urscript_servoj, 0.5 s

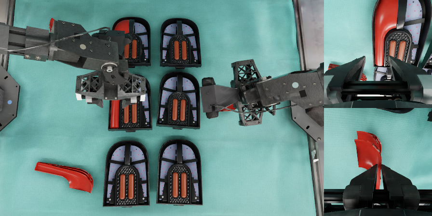R joints 8 -6 48 -19 51 12, 19 -215 68, 26 3 -97, 96 15 26, 5. L joints 3 12 16 -11 69 -85, -17 105 95, -17 12 -98, 3 -99 -12, 46. Camera -192 -10 791, 23 -1 -97, 1 -100 1
servoj([0.1380, -0.1121, 0.8389, -0.3282, 0.8817, 0.2068]) # right
rq_move(235) # right
servoj([0.0458, 0.2169, 0.2850, -0.1845, 1.2004, -1.4759]) # left
rq_move(79) # left

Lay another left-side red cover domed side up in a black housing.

servoj([0.1389, -0.1264, 0.8230, -0.3252, 0.8814, 0.1965]) # right
rq_move(255) # right
rq_move(77) # left
